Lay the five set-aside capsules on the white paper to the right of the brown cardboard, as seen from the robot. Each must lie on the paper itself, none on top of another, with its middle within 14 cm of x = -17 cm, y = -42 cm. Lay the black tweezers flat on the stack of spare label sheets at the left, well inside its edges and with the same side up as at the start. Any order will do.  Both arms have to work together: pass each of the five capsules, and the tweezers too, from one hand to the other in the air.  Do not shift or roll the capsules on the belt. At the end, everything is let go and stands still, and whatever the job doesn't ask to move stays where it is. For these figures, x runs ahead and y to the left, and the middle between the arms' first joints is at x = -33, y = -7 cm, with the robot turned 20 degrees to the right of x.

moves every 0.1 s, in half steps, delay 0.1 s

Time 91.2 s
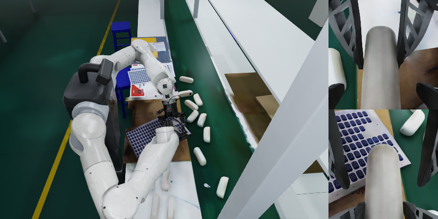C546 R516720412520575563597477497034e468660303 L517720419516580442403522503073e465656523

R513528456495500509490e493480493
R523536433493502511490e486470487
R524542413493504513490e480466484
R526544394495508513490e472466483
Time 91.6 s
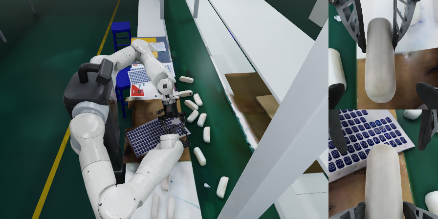C546 R518726402514578561599484498034e465656301 L517720419516580442403522503073e465656523

R523542383498508514490e468468482
R516536377498508514490e466472484
R511530380499510512490e464478484
R504524391501510510490e464484486
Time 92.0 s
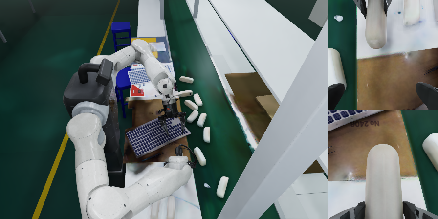C546 R521735376508580559600495493034e458650298 L517720419516580442403522503073e465656523

R498520408501508508490e469490489
R496512430503506506490e477494493
R497508458e485496496
R502502482e496498498
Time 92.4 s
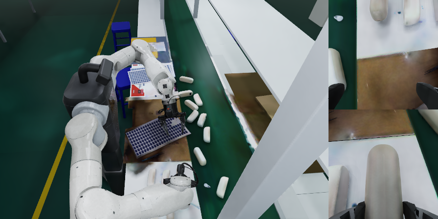C546 R520738363507580560599499490034e453649296 L517720419516580442403522503073e465656523

R502498496
hold
hold
hold
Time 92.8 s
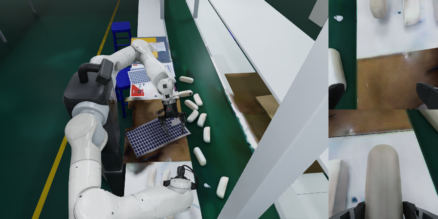C546 R520738361507580560599500489034e453648296 L517720419516580442403522503073e464656524

L496500504498498500500e493502505
L490500515492492503500e472506517
L477500531487482508500e445510532
L469500546483472510500e420510541
L462498555479466512500e398504542
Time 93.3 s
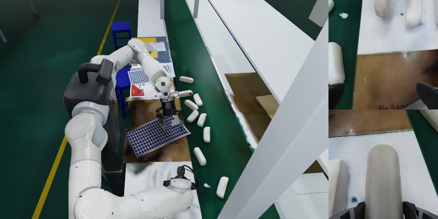C546 R520738361507580560599500489034e453648296 L514719424520576438402519491073e456657527

L455498564481462514500e386492539
L453496568485458512500e381480530
L451496566487460512500e381470520
L450498560491464511500e394462508
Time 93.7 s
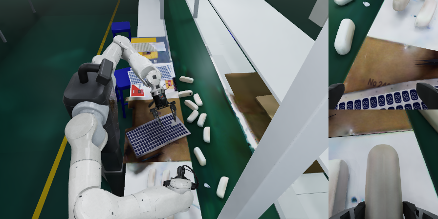C546 R520738361507580560599500489034e453648296 L505718440534570437410506458073e431654535

L458498553497468510500e411460500
L464500538499476508500e435464495
L478500523500486504500e461476496
L489502507500494502500e486490498
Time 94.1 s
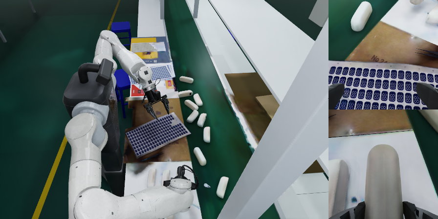C546 R520738361507580560599500489034e453648296 L499718449542571443419500442073e417648535

L496500500
hold
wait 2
R500512500
R500524500
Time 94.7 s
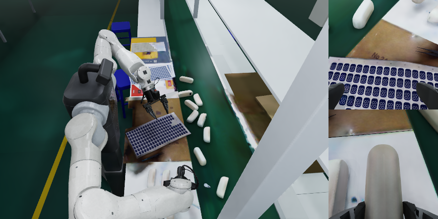C546 R520738361507579560599499489034e453648296 L499718449542571443419500441073e415647535

R498532500
R498534500
R498532500
R498524500
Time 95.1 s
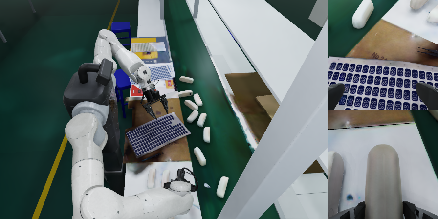C546 R520744361507579560599499489034e456649297 L498718449542571443419500441073e415647535

R500518500
R500510500500500500519
R498504500498500500519
R500498500498500500513
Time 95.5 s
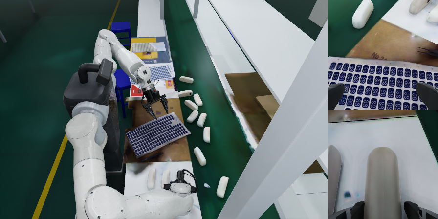C546 R520746361507580560599500489050e457649297 L498718449542571443419500441073e415647535

R500494500
R500484496
R499476492
R501472492
